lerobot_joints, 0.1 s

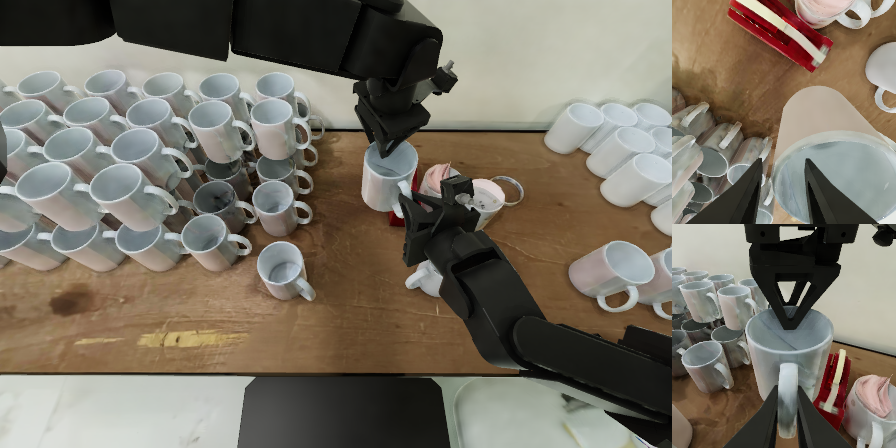R joints -13 35 65 -123 -21 -47 21, 477 -85 219, 91 36 -22, 37 -93 1, 13. L joints 90 -5 -111 81 95 14 -69, 572 -47 237, 6 3 -100, -88 -47 -7, 32. Torso joints 60. Base. Camera 217 26 593, 50 0 -87, 0 -100 0
{"right_j1.pos": -13.1, "right_j2.pos": 35.3, "right_j3.pos": 64.8, "right_j4.pos": -122.6, "right_j5.pos": -20.5, "right_j6.pos": -47.5, "right_j7.pos": 20.5, "right_grip.pos": 13, "left_j1.pos": 90.5, "left_j2.pos": -4.8, "left_j3.pos": -111.3, "left_j4.pos": 81.2, "left_j5.pos": 95.3, "left_j6.pos": 14.2, "left_j7.pos": -69.0, "left_grip.pos": 32, "t1.pos": 60.0, "forward.pos": 0.0, "left.pos": 0.0, "turn_left.pos": 0.0}

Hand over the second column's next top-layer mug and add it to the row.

{"right_j1.pos": -13.1, "right_j2.pos": 35.3, "right_j3.pos": 64.8, "right_j4.pos": -123.0, "right_j5.pos": -20.5, "right_j6.pos": -47.6, "right_j7.pos": 20.5, "right_grip.pos": 0, "left_j1.pos": 90.5, "left_j2.pos": -4.8, "left_j3.pos": -111.3, "left_j4.pos": 81.2, "left_j5.pos": 95.3, "left_j6.pos": 14.2, "left_j7.pos": -69.2, "left_grip.pos": 32, "t1.pos": 60.0, "forward.pos": 0.0, "left.pos": 0.0, "turn_left.pos": 0.0}
